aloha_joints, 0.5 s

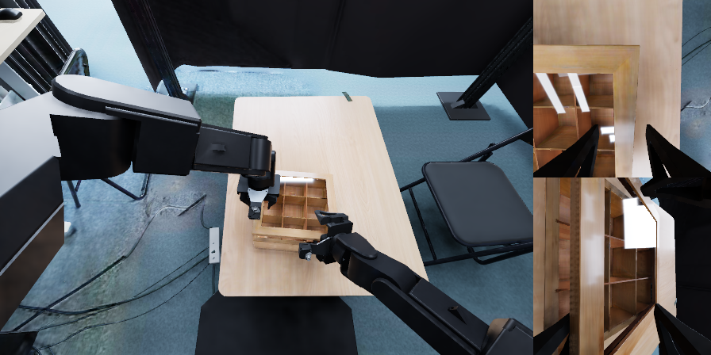R joints 5 27 41 -94 45 13 18, 425 -100 127, 70 38 -60, 66 -4 75, 69. L joints 62 -11 -112 72 -57 -52 42, 477 54 138, -23 1 -97, 7 100 -1, 45. Torso joints 40. Base. Camera 219 27 735, 50 1 -87, 1 -100 -1
[1.081, -0.184, -1.956, 1.262, -0.990, -0.909, 0.735, 0.45, 0.088, 0.464, 0.722, -1.635, 0.786, 0.234, 0.311, 0.69, 0.040, 0.000, 0.000, 0.000]

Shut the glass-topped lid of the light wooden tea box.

[1.121, -0.334, -1.950, 1.457, -0.987, -0.961, 0.648, 0.46, 0.076, 0.466, 0.709, -1.683, 0.735, 0.308, 0.351, 0.70, 0.040, 0.000, 0.000, -0.002]
